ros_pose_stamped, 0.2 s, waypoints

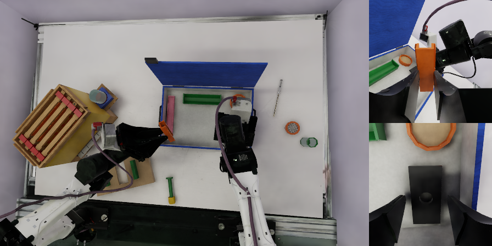R 352 -249 60, 51 -5 -86, -10 -100 0, 65. L 328 -38 243, 54 -82 17, -76 -40 50, 22. Camera 327 -194 896, 5 13 -99, 4 -99 -13
right_pose: {position: {x: 0.3517, y: -0.2493, z: 0.0599}, orientation: {x: 0.963, y: -0.047, z: 0.265, w: 0.013}}
right_gripper: {position: 0.0647}
left_pose: {position: {x: 0.3280, y: -0.0381, z: 0.2426}, orientation: {x: 0.627, y: -0.142, z: 0.554, w: 0.528}}
left_gripper: {position: 0.0215}

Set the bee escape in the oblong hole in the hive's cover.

right_pose: {position: {x: 0.3535, y: -0.2484, z: 0.0567}, orientation: {x: 0.962, y: -0.049, z: 0.268, w: 0.011}}
right_gripper: {position: 0.0638}
left_gripper: {position: 0.0000}
